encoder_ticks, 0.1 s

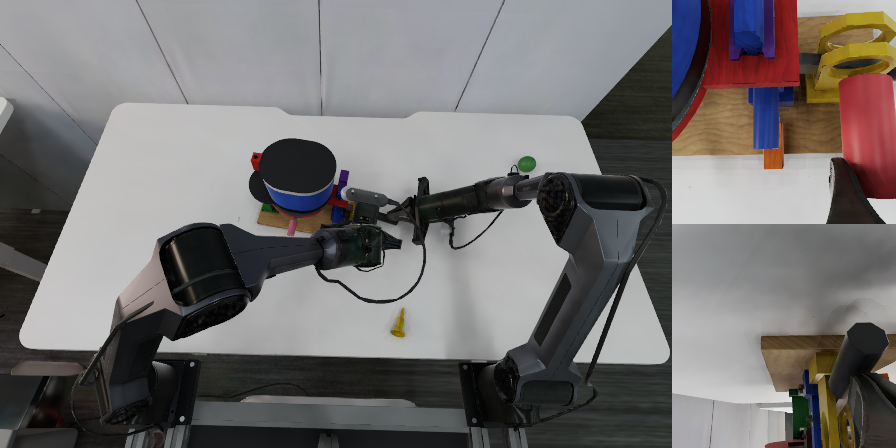R joints -1 124 -58 74 49 37, 362 -148 53, 14 74 -65, -98 19 0, 0. L joints -62 126 -81 42 39 -81, 303 -62 81, 49 -5 -87, -18 -98 -5, 28. Camera -12 3 765, 44 -2 -90, 0 -100 2
2034,3459,1383,2885,2605,2467,0,1347,3477,1128,2527,2491,1130,28

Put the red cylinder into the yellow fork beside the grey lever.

2037,3462,1380,2879,2595,2471,0,1352,3479,1122,2515,2492,1138,0
